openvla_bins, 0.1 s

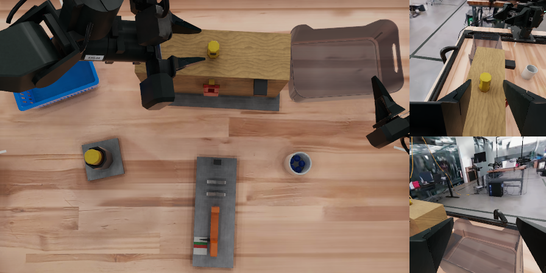R 306 -101 701, -47 -86 19, 88 -45 17, 80. L -15 -138 674, 87 -6 50, 13 98 -12, 40. Camera 858, 0 -11 -99

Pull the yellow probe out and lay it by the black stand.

128 128 128 128 128 128 255 131 128 131 128 128 128 126
